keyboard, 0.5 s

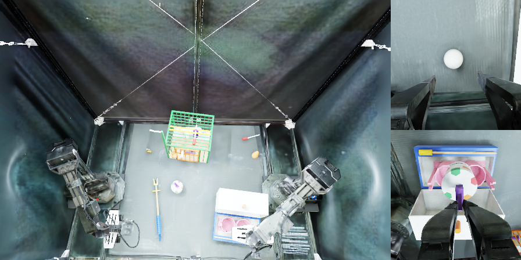R 227 989 14, 0 100 1, -100 0 8, 4. L -323 1151 35, 27 96 0, -1 0 -100, 58. Camera 1234, 2 90 44, 100 -2 0

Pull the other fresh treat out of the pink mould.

R> a47 f11 s26 q6 x4 L> d3 f26 w4
